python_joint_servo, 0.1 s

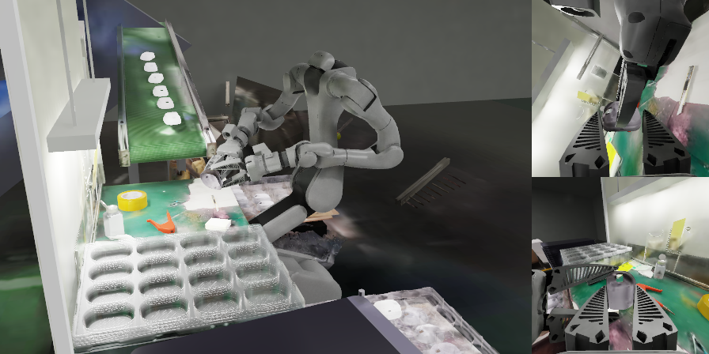R joints -87 -50 -24 -147 52 -42 -14, 461 52 442, 65 67 -37, 72 -70 -1, 61. L joints 131 -3 12 -147 73 -1 -29, 452 68 439, 92 -30 -26, -36 -38 -85, 94. Camera 883 1744 1064, -33 -88 -34, -94 35 0
right.servo_j([-1.512, -0.870, -0.421, -2.563, 0.912, -0.729, -0.240])
right.gripper.move(0.061)
left.servo_j([2.294, -0.059, 0.213, -2.565, 1.283, -0.010, -0.505])
left.gripper.move(0.094)

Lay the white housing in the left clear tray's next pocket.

right.gripper.move(0.057)
left.servo_j([2.294, -0.059, 0.216, -2.564, 1.292, -0.009, -0.504])
left.gripper.move(0.090)
